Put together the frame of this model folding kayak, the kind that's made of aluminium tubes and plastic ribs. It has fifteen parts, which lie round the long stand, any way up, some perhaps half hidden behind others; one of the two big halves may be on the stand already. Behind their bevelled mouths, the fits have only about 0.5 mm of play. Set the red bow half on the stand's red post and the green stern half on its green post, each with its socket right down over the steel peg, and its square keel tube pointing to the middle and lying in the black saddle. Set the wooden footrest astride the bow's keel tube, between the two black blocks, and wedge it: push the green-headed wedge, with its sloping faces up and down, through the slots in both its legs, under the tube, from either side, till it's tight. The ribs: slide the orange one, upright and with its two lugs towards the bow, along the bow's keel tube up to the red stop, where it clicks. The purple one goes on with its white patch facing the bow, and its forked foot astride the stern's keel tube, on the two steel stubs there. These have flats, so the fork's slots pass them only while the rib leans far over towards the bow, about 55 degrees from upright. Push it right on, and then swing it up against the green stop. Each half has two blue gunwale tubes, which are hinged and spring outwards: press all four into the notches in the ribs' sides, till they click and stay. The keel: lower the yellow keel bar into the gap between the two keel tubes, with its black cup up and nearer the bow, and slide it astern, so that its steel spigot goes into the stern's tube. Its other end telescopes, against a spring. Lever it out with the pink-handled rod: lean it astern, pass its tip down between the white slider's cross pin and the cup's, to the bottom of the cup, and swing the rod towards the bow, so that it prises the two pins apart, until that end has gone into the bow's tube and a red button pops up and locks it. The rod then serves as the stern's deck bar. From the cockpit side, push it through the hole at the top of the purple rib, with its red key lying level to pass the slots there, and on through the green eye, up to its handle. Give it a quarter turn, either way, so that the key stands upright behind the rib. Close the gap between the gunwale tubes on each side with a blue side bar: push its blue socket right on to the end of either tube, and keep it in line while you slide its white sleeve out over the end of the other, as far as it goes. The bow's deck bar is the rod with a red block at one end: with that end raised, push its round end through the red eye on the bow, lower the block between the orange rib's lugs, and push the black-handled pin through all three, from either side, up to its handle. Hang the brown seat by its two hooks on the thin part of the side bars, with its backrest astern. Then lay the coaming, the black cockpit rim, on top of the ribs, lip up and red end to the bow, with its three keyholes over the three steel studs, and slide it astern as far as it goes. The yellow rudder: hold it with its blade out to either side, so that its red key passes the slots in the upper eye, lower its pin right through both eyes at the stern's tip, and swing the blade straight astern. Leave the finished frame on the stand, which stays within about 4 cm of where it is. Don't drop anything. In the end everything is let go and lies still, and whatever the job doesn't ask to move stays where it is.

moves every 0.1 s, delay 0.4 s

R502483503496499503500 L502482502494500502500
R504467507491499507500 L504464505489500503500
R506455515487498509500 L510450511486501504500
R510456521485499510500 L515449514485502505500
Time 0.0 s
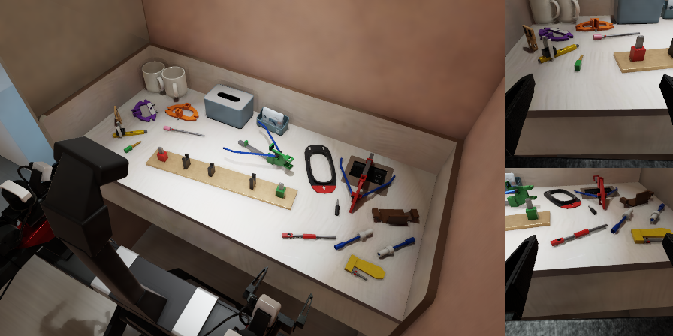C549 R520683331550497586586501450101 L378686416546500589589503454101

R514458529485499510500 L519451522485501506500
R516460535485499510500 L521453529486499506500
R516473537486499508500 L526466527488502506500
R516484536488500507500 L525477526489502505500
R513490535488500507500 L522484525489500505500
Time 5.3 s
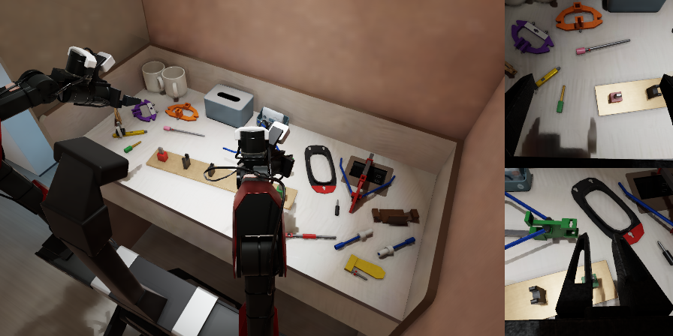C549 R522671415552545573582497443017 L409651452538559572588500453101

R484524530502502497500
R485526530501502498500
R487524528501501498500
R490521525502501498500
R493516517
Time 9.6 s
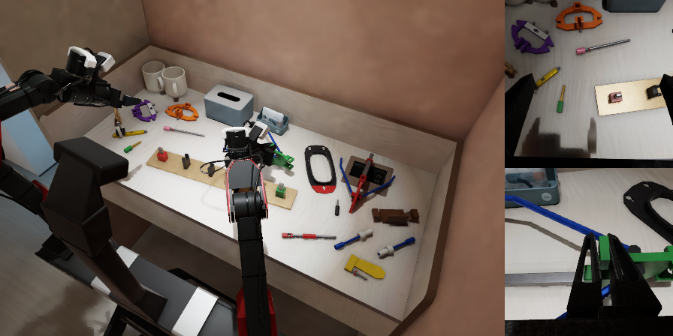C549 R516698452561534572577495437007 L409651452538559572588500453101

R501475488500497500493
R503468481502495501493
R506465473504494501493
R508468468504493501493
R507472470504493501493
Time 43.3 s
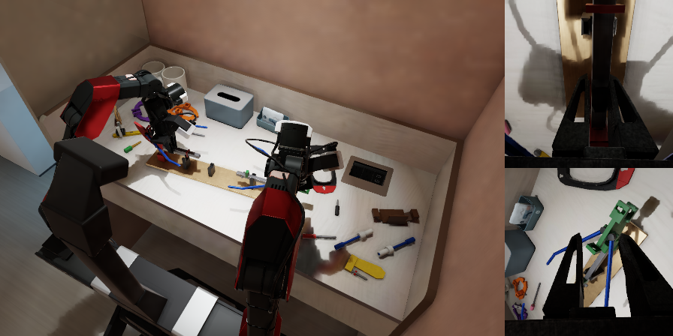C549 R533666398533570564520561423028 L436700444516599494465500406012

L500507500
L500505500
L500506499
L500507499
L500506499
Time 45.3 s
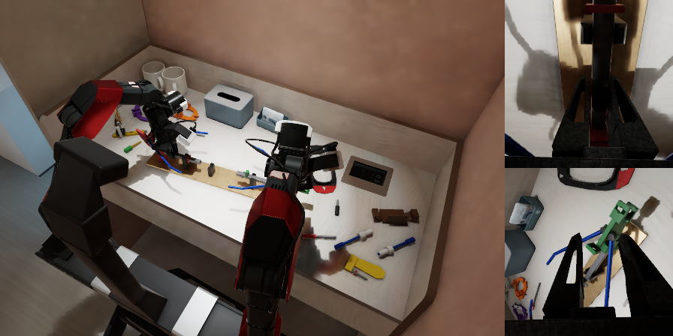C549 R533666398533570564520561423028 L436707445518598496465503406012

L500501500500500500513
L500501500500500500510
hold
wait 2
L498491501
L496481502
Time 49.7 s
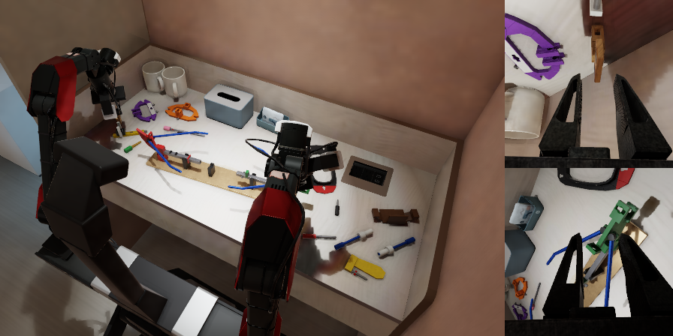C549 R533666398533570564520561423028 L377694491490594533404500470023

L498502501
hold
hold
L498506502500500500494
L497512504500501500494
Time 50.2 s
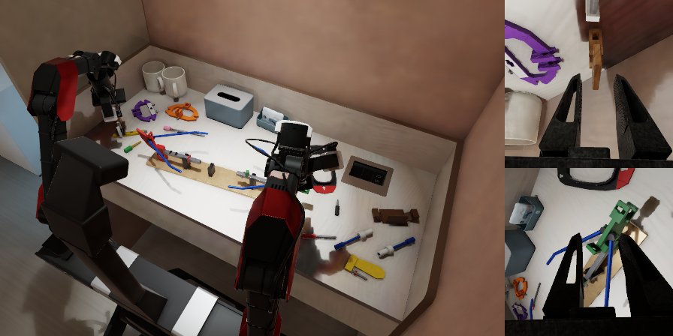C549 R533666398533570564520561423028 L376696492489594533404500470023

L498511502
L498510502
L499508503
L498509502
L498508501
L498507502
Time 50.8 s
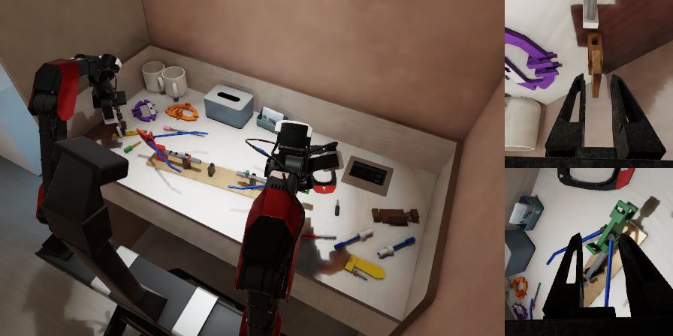C549 R533666398533570564520561423028 L375700493489594533404499471018

L499508502
L499507502
L499506501
L499504501
L499503500
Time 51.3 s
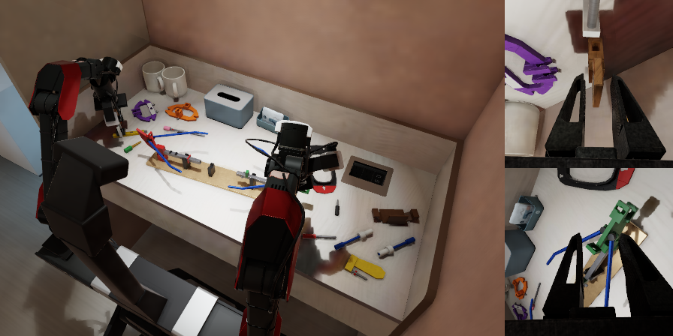C549 R533666398533570564520561423028 L375703494489594534404499471018

hold
hold
hold
hold
hold
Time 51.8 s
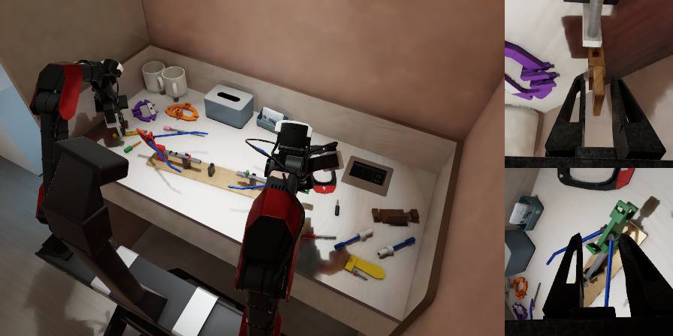C549 R533666398533570564520561423028 L375705495489594533404499471018

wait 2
L500500500500500499482
L500500500500500499482
L499500500500500500488
L500500500500500500488
L500500500500500500488
L501489500501500500490
L503478499
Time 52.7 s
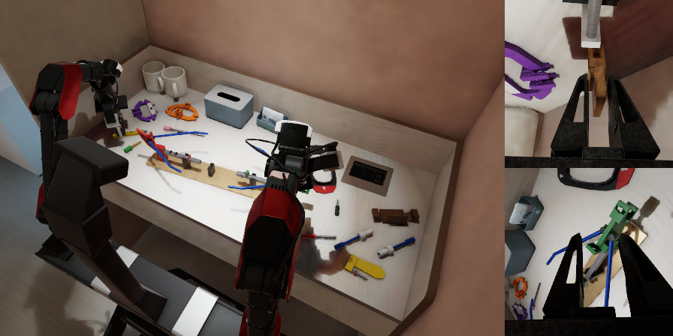C549 R533666398533570564520561423028 L375705495490594533404500471013

L510467494503502499490
L515461490504503499490
L523458481505506499490
L528458476506507498490
L529459469506508498490
L529460466505508498490
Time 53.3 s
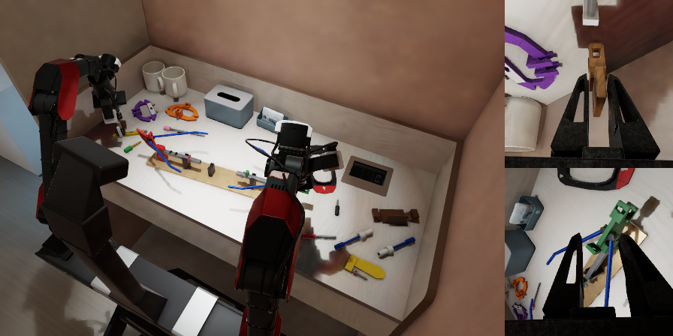C549 R533666398533570564520561423028 L377696492491594534404500473013

L527463462504509498490
L526465461505509498490
L524471464504509498490
L523479467503509498490
L520485472502508499490
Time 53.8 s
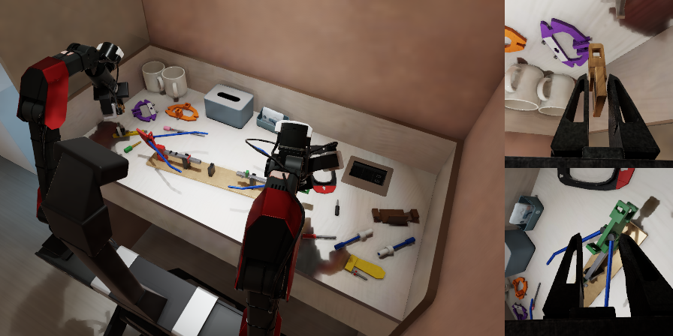C549 R533666398533570564520561423028 L390678478498591542401504486013

L522490472500508499490
L525492471500509500490
L526494472500510500490
L528500475499510500490
L529506477498510501490
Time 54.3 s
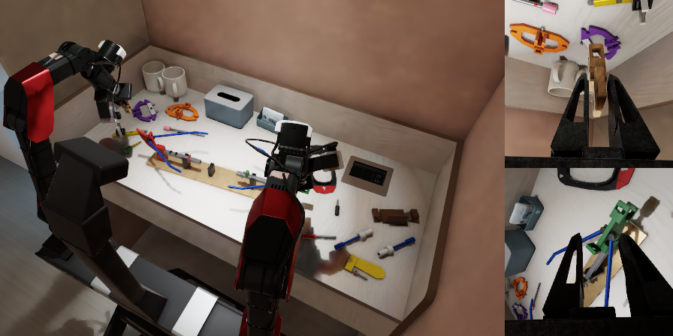C549 R533666398533570564520561423028 L401668463506589546400506500013

L527508481498509502490
L528514484497508503490
L530518486496508503490
L530520487496508504490
L528521488497507504490
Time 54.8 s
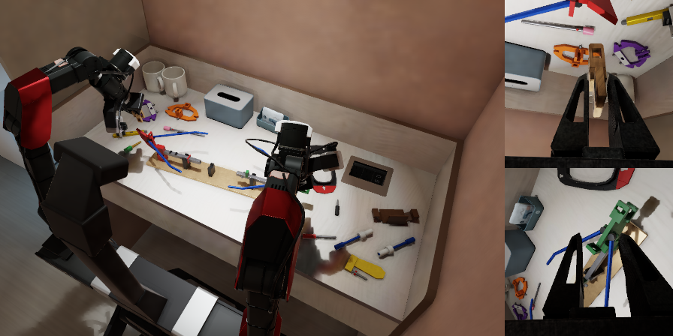C549 R533666398533570564520561423028 L414669452512590543402506517013

L525519488498506503490
L520517489498505502490
L515514491498504502490
L511512493498503502490
L508511495
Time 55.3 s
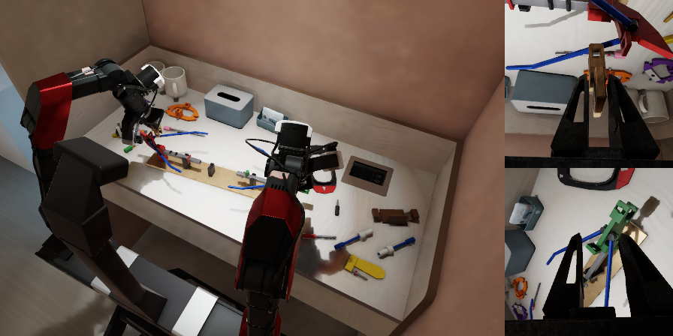C549 R533666398533570564520561423028 L426677447512593536404502527013

L506509496499501501490
L505507496
L505507496500501500490
L505507496500502500490
L503507497
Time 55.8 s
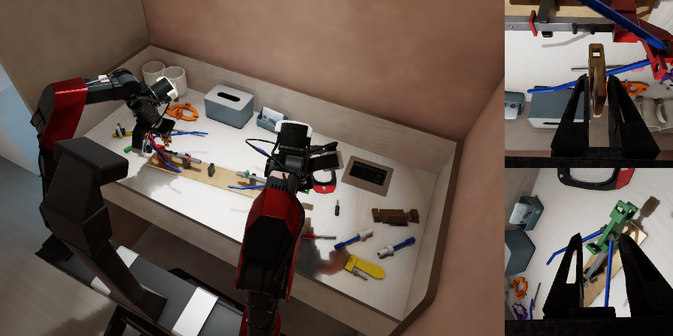C549 R533666398533570564520561423028 L432684444511594533405499532013

L502506498
L501504498
L501501498
L501499498
L501499499
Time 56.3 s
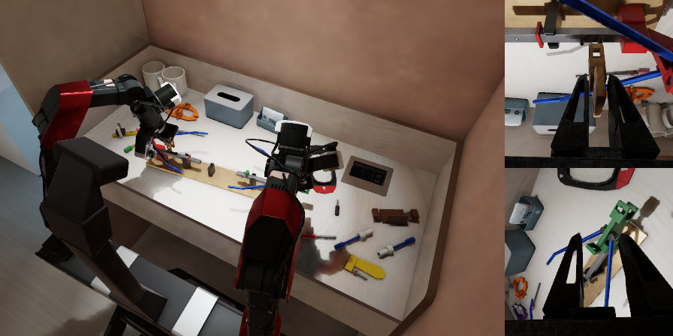C549 R533666398533570564520561423028 L434687443511594533406499534013

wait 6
L501502499
L502504499500499501490
L502506499
L501507500
L500506501
L500505501
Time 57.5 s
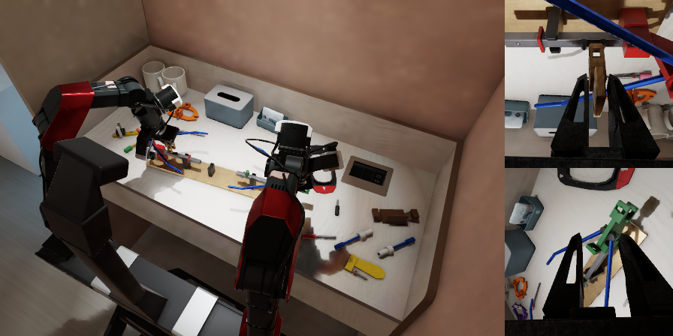C549 R533666398533570564520561423028 L434688442511594532406499534013

L500505500
L499505500
L499505500
L499505500
L500506500
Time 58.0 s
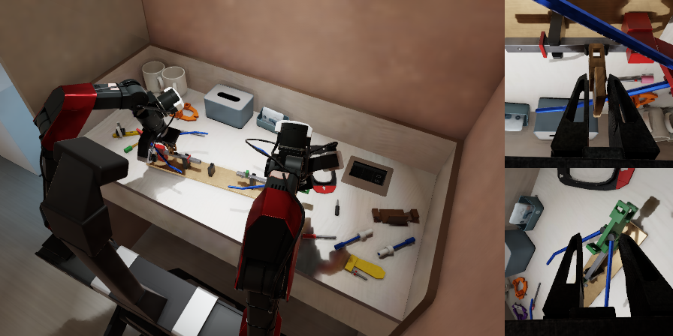C549 R533666398533570564520561423028 L435690442511594532406499534013

L500508500
L500507499
L499507499
L499508499
L499507499
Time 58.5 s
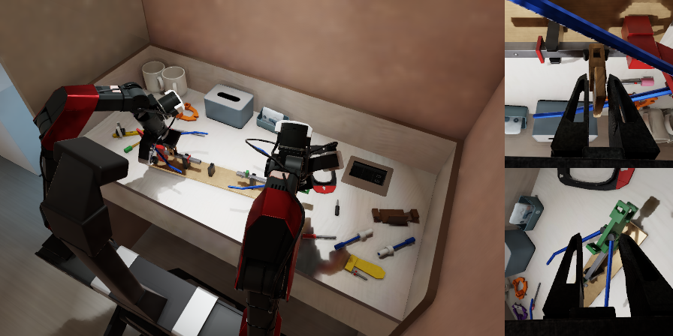C549 R533666398533570564520561423028 L435693442510594533406498533013

L499507499
L500508499
L500508499
L499507499
L499506499
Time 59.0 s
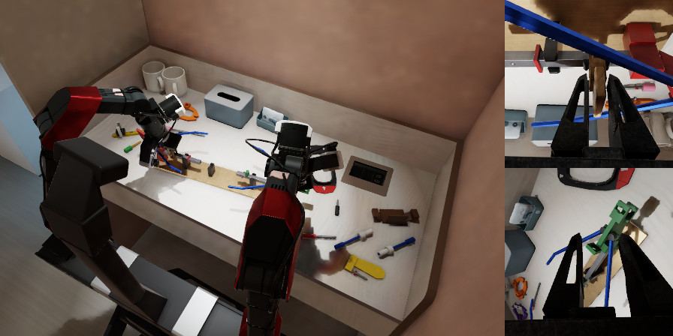C549 R533666398533570564520561423028 L435696442510594533406498533013

L499506499
L499506499
L500506499
L500506499
L500506499
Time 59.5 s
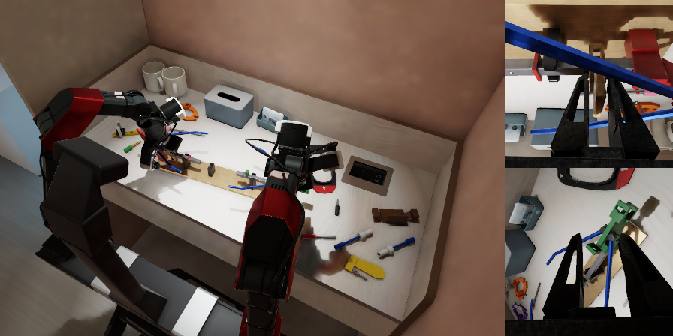C549 R533666398533570564520561423028 L435698442510594533406498533013

L500500500500500500490
hold
hold
hold
R486499499502496496500 L500501500500500500514
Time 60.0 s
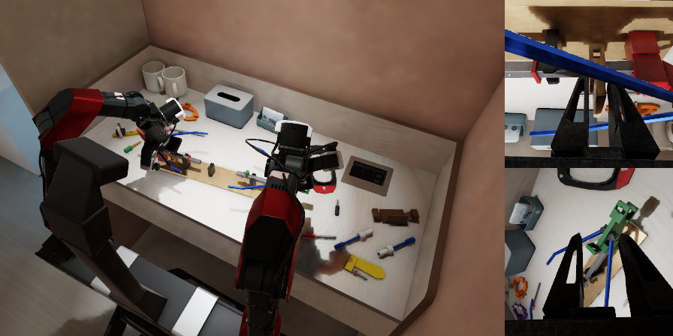C549 R533666398533570564520561423028 L435699442511594534406499533013

R471498498505491492500 L500501500500500500512
R460497496507487490500 L499492497500500500509
R459495495507487490500 L498483494
R472496495505491493500 L499484495
R471496496505491493500 L500482497501498498500
R467496496506490491500 L498480497500496498500
R470497497505490494500 L499483498500497498500
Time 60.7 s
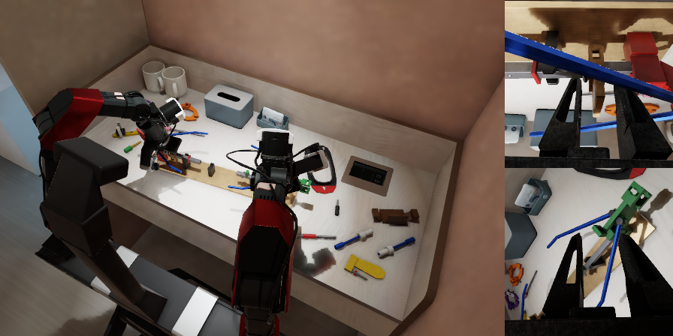C549 R523665398532562572535562430028 L434698442510594533406498533024

R471498496505490493500 L500487503500493496500
R467497496506489491500 L500491506499489495500
R471498496504491494500 L500493505499492496500
R471497495505491493500 L501496508499490495500
R466497496507489491500 L502498510499486493500
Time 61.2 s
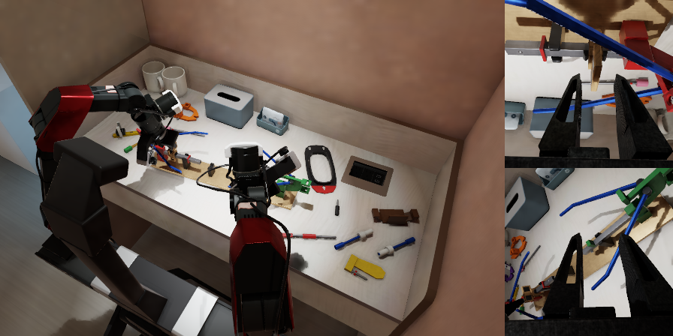C549 R508664396528550582555562444028 L434689440511594534404502527024

R471499496505491494500 L501499509500489495500
R472499496504491493500 L501498509500489495500
R466498496505489491500 L501497510499486494500
R471499496504491494500 L501497509499490495500
R471500497504491493500 L500498509499490495500
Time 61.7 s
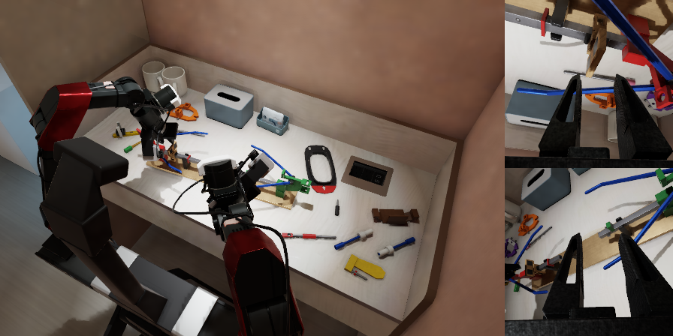C549 R494663394520540589570558458028 L434688443513593534401510509024

R466500497505489491500 L500498510499486493500
R471501497504491494500 L500498509500489495500
R472503497504492493500 L500498509500490495500
R466500496505490490500 L500497511499486493500
R471502497503491493500 L500497510499489494500
